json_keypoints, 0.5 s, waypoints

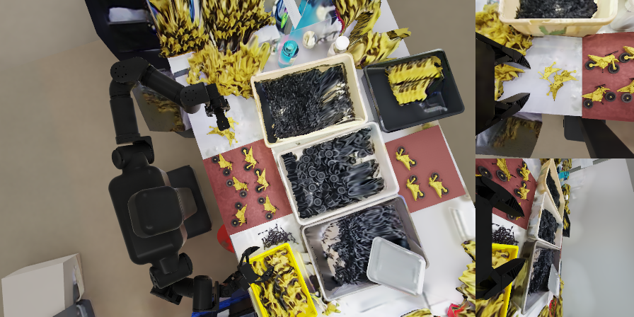R 370 -335 195, 93 26 -26, 27 -96 0, 94. L 374 338 134, 1 0 -100, -100 2 -1, 60. Camera 343 -13 1511, 3 8 -100, 94 -34 0
{"right": {"points": [258.7, -366.1, 226.0, 355.0, -280.1, 194.5, 385.7, -390.3, 194.9]}, "left": {"points": [373.4, 338.1, 253.9, 334.5, 339.1, 133.5, 414.3, 337.5, 134.2]}}

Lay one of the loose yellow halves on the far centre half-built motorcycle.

{"left": {"points": [360.1, 269.2, 171.3, 337.7, 246.2, 49.2, 406.0, 284.8, 54.7]}}
